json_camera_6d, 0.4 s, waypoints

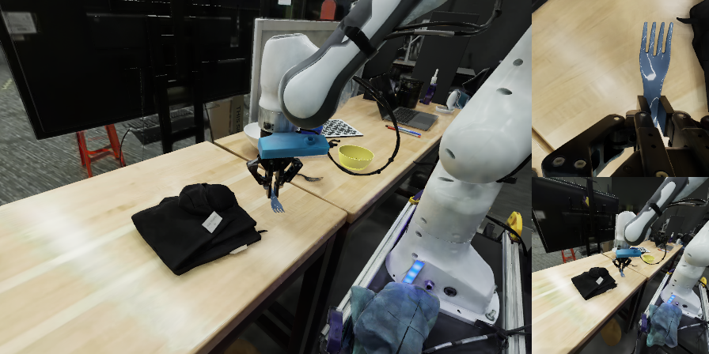R 16 37 691, -5 86 51, -97 7 -22, 15. Camera 458, 7 -85 -52
{"arm": {"position": [0.016, 0.037, 0.691], "rotation": [0.228, 0.504, -0.833, -0.972, 0.070, -0.223], "gripper": 0.015}}

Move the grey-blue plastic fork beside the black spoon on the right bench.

{"arm": {"position": [0.143, -0.012, 0.762], "rotation": [0.139, 0.526, -0.839, -0.987, 0.010, -0.157], "gripper": 0.000}}
